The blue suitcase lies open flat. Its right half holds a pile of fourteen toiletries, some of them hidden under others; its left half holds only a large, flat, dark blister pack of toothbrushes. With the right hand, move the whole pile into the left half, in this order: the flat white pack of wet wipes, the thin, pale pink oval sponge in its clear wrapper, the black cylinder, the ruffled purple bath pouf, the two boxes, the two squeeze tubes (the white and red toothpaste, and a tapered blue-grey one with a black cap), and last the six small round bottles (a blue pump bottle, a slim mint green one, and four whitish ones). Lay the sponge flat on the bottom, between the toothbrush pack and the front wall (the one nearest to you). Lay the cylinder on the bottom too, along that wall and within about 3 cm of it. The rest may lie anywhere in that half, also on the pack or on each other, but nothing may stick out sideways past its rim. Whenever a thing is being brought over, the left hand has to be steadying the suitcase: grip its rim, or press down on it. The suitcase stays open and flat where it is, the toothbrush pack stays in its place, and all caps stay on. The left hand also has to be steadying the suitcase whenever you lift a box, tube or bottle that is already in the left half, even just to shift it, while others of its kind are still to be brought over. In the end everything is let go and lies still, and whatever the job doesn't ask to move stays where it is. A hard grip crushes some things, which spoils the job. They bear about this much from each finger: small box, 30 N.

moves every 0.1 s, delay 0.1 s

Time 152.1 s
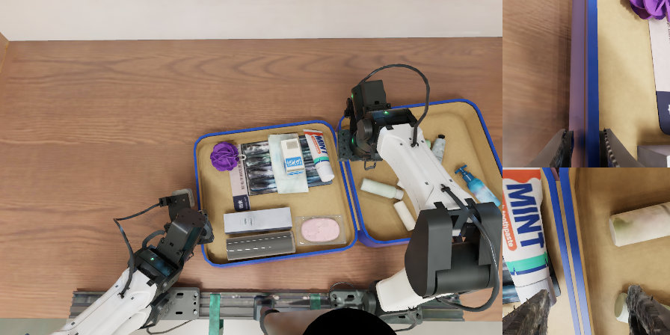C570 R560703332503598520600498497049 L464720298517575564594469512014

R541492508500505501500
R539493510501505502500
R538497510500504502500
R538500510499504502500
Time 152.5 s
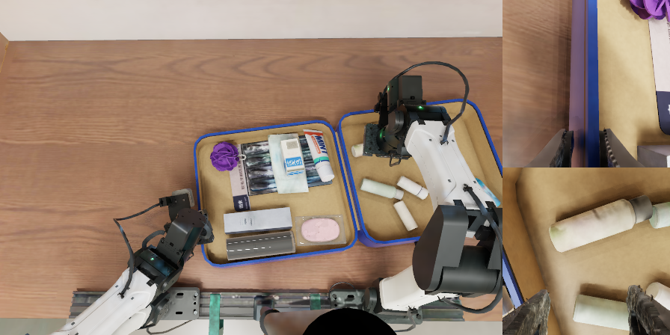C570 R575700334505598521599498486049 L464720298517575564594469512014

R538503510499504502500
R539504510499505502500
R539504509499505502500
R540505510499505502500
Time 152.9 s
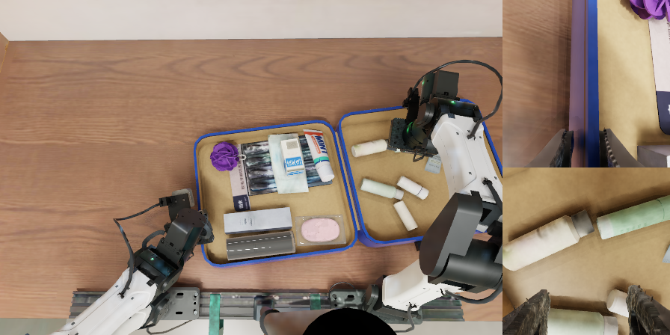C570 R590700336508597521597498476049 L464720298517575564594469512014

R539506509499505502500
R540507510499505502500
R538508509499505503500
R534508509499504503500
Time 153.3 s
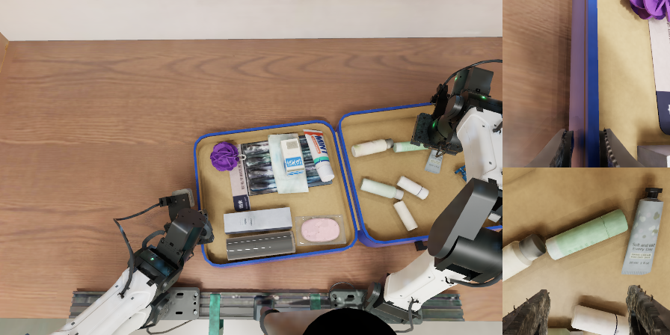C570 R604701338510597521594497467049 L464720298517575564594469512014

R524507507499502503500
R518507507499501503500
R515507506499500503500
R515508506499501503500
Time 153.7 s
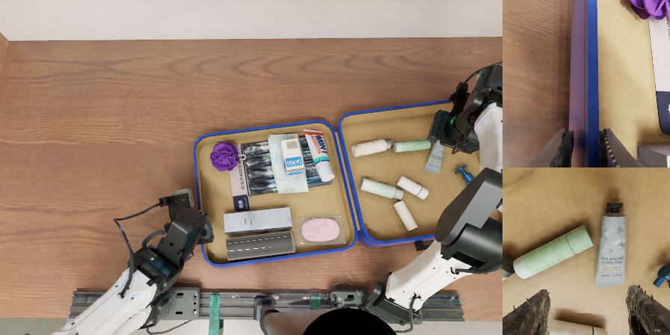C570 R612701339511597520593498462049 L464720298517575564594469512014

R513508504
R510508505499500503500
R506507504
R506507504
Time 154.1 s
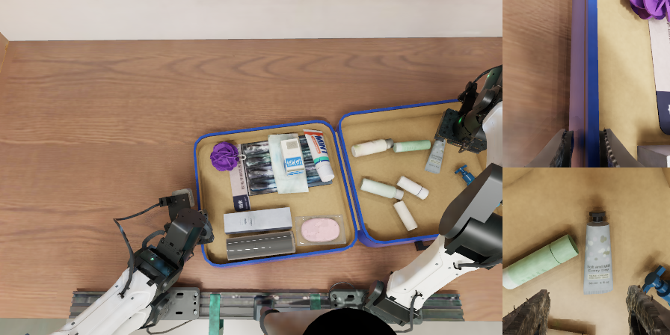C570 R616702339511597520592498460049 L464720298517575564594469512014

R506507504499499503500
R508508504499500503500
R508508504
R505508503
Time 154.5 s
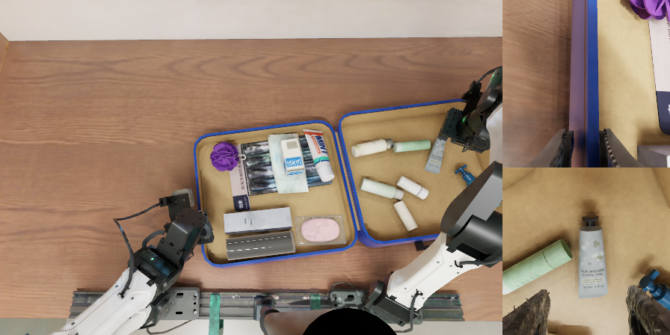C570 R619702340511597520591498459049 L464720298517575564594469512014

R503507503
R501507503
R500507503
R500507503
R500507503
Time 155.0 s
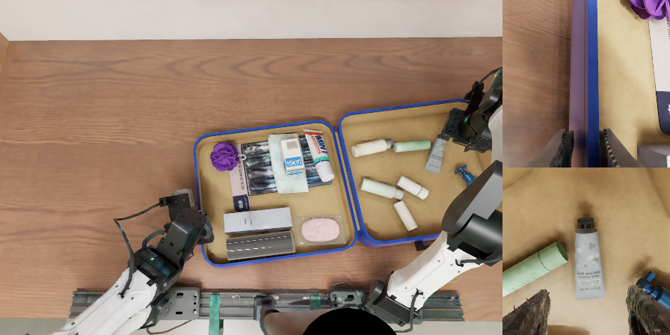C570 R619703340511597520591498459049 L464720298517575564594469512014

R500506502
R499503501
hold
hold
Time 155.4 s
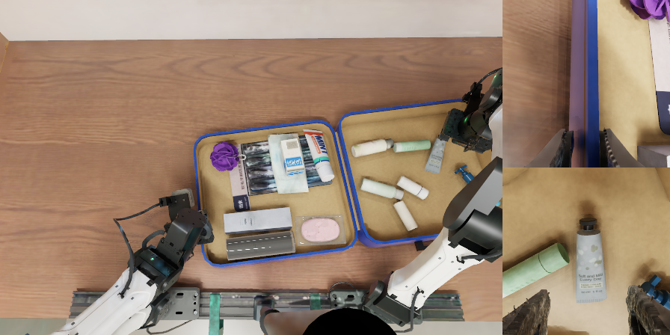C570 R619704340508598519592500460049 L464720298517575564594469512014

hold
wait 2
R501512502500501500495
R502524504500501500495
R503535505500501500493
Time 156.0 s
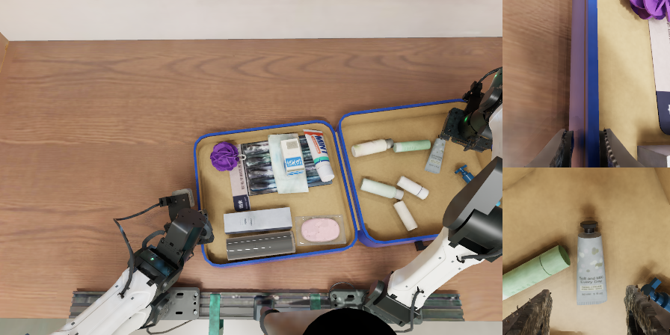C570 R621705343510597522592500460044 L464720298517575564594469512014

R500541500498501501495
R497540496497501502500
R497535495498501501500
R497529495
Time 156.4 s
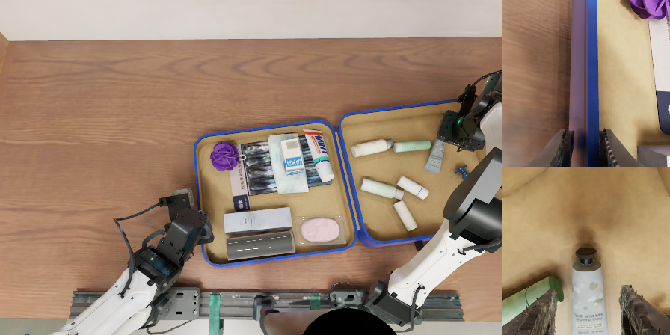C570 R622715346511597523592500460040 L464720298517575564594469512014

R496525494
R496521493498501501500
R496519493
R495519492
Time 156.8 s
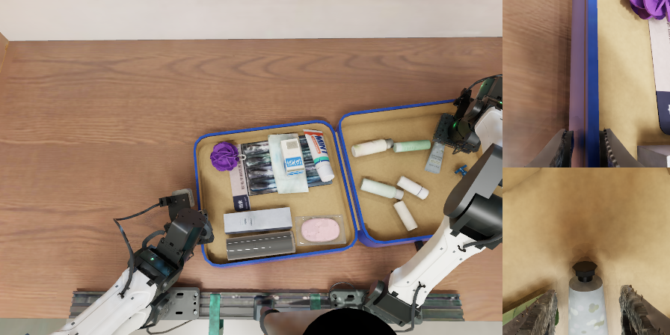C570 R623719347511596525592499460040 L464720298517575564594469512014

R496520492
R495519491497500501500
R495518492
R496518493499501501500
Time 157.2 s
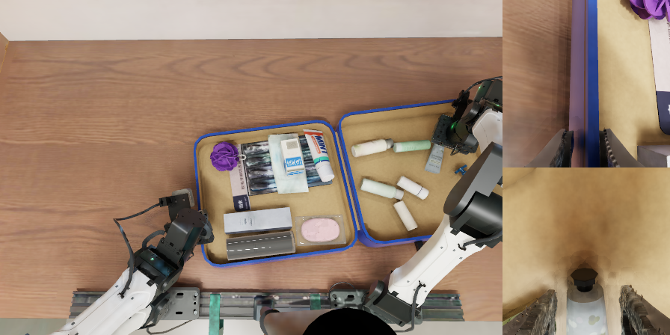C570 R623721347511596525592499460040 L464720298517575564594469512014

R496516493
R495515491497501502500
R495513491497501502500
R495512491497501502500
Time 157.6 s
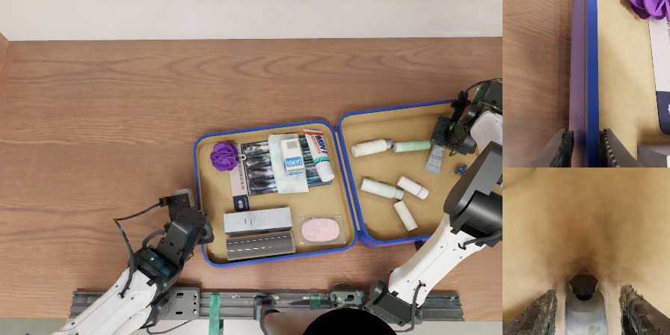C570 R623723347512596526592499460040 L464720298517575564594469512014

R495510492497501501495
R495510492497501501495
R496509493498500501490
R497506495499500501490
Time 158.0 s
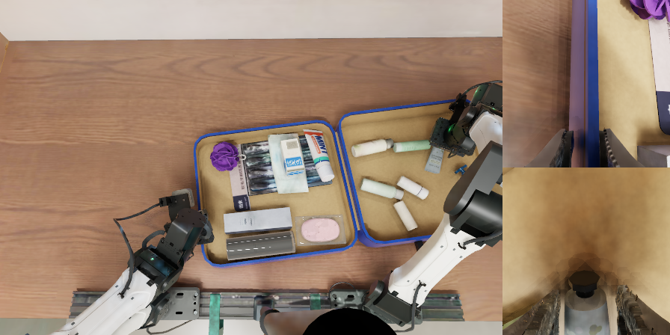C570 R622725346511596524592500460031 L464720298517575564594469512014

R498503498499500500490
R500501499500500500490
R500500500500500500490
R499500500500500500490
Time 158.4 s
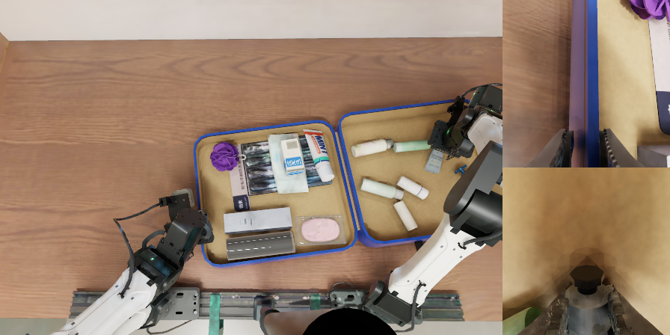C570 R622725345511597524592499460021 L464720298517575564594469512014

R499500500500500500495
R499500500500500500495
R499500500500500500495
R500500500500500500505
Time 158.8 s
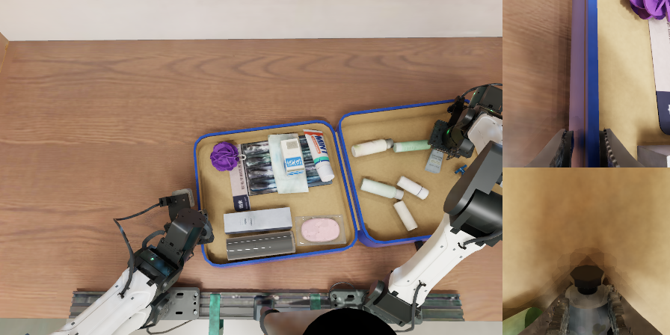C570 R622725345511597524592499460021 L464720298517575564594469512014

R500500499
hold
R501493502501500500500
R502486504502500499500
R503473507503500498500
R504460509504500498500
R507438514507500496500
R512416523512500494500
R513422525514500492500
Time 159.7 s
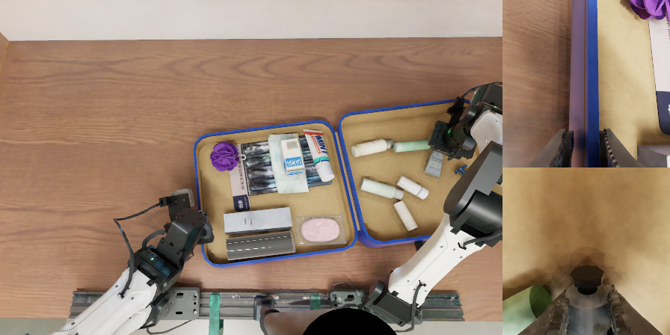C570 R621720343508598519592500460021 L464720298517575564594469512014

R500433515511495493500
R483450498503490496500
R473457491499487497500
R467461491500483496500
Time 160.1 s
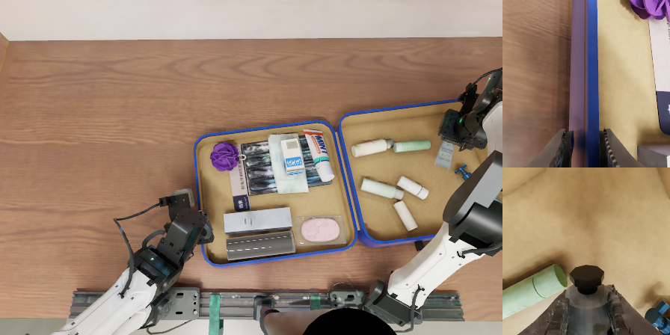C570 R618708343508598520593499464021 L464720298517575564594469512014

R464467488500481496500
R468475486499482496500
R467480486499480496500
R465482485500479496500
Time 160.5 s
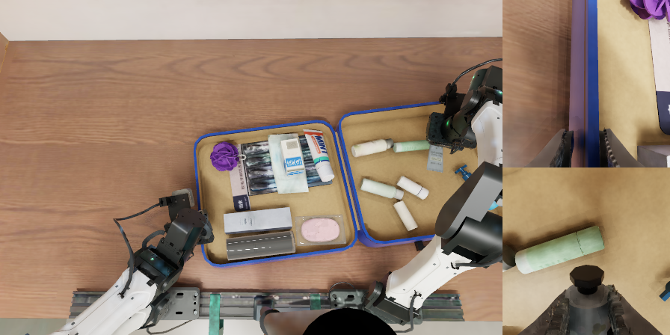C570 R607704338506598517598498481021 L464720298517575564594469512014

R470481488501482496500
R469480489501481496500
R467481488501479496500
R471483489501481496500
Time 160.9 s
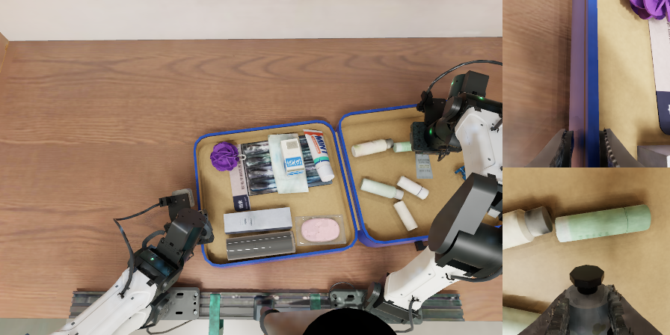C570 R595704333503599514600497500021 L464720298517575564594469512014

R469483489502481496500
R467484487502480496500
R471484489502482497500
R470484489502481497500
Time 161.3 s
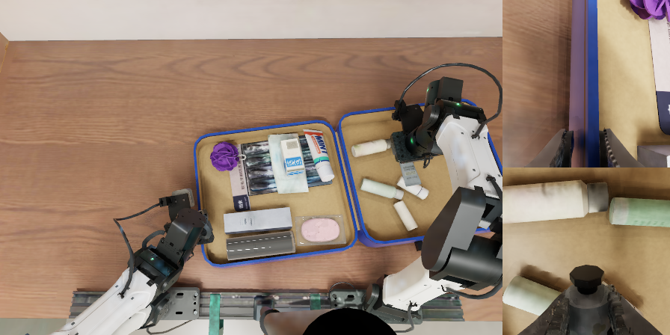C570 R584703329501599513598496519021 L464720298517575564594469512014

R468485487501480497500
R470486488501482497500
R469485488502481497500
R468486487502480498500
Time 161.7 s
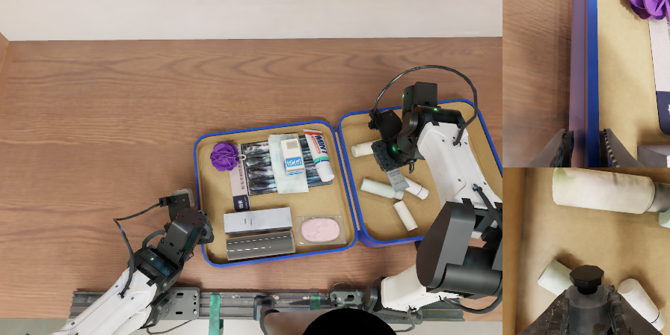C570 R574703325500599510593497536021 L464720298517575564594469512014

R472486488502482498500
R470487488503481498500
R467488486502480499500
R470488487502482499500
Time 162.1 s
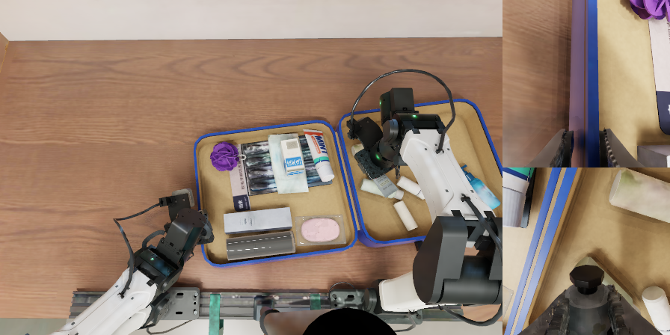C570 R563703320498600508584497553021 L464720298517575564594469512014

R469487488502482500500
R466488486502480500500
R469488487503482501500
R468488486503482501500
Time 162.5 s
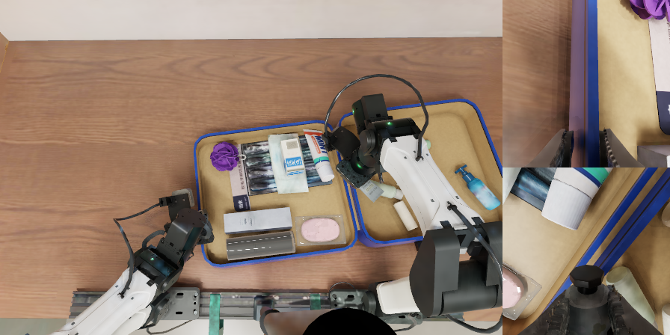C570 R552703316497600506573498569021 L464720298517575564594469512014

R465488485502481502500
R468488487502482502500
R467489486502482502500
R465489485502481503500
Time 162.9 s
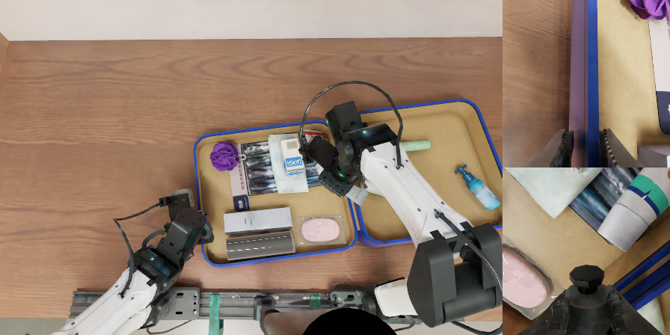C570 R542703312496600505560499580021 L464720298517575564594469512014

R469489486502483503500
R467489485502482503500
R464489484502480503500
R468489486501482503500
